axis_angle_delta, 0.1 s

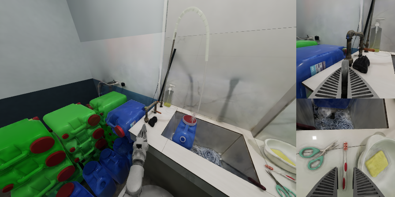R 216 -764 86, 34 -7 -94, 71 -63 31, 39. L 508 68 63, 99 -6 -12, -6 -100 0, 12. Base. Camera 49 24 637, 87 0 -50, 0 -100 0

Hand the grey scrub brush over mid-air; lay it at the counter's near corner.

right position: -0.7 -1.3 -2.3; rotation: 0.20 0.61 -0.76 1.4; gripper: 4.0
left position: 0.0 0.3 -0.1; rotation: 0.26 0.37 0.89 0.4; gripper: 0.0
base: 0.0 0.0 0.0
